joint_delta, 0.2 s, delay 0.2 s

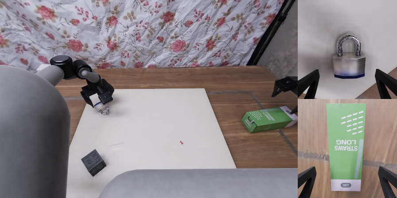R joints -36 80 -33 -80 0 -27 -78, 448 -469 135, -4 18 -98, 98 18 0, 88. L joints -33 49 -27 -86 -37 -40 -83, 529 279 63, -1 1 -100, -62 79 1, 80. Torso joints 699. Base. Camera 62 61 557, 70 0 -72, -1 -100 0

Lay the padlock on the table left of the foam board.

R500500500500500500500502 L501498505511482499512499 B500500500
